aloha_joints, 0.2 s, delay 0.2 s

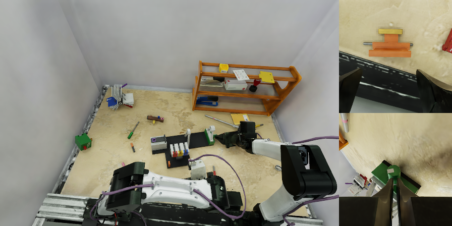R joints 9 100 45 5 -14 85, 390 -189 36, 59 31 -75, -74 -16 -65, 5. L joints -87 116 94 -76 -29 -105, 79 -49 92, 48 16 -87, 30 -95 0, 88. Camera -83 53 819, 62 4 -79, 8 -100 2
[-1.522, 2.017, 1.643, -1.334, -0.509, -1.833, 1.00, 0.149, 1.752, 0.783, 0.088, -0.248, 1.475, 0.06]

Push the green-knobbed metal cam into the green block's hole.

[-1.522, 2.017, 1.642, -1.334, -0.509, -1.833, 1.00, 0.186, 1.871, 1.056, -0.398, -0.197, 1.493, 0.06]
